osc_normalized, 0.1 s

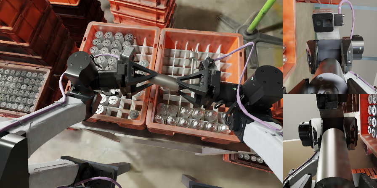R 287 -45 232, 6 100 -1, -11 0 -99, 43. L 300 35 231, 18 -98 -2, 6 0 100, 34. Camera 94 -15 666, 33 15 -93, 17 -98 -10

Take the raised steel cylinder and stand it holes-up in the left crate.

[0.000, -0.005, -0.001, 0.001, 0.003, -0.005, -0.52, -0.002, 0.005, 0.000, 0.000, 0.000, 0.000, 0.59]
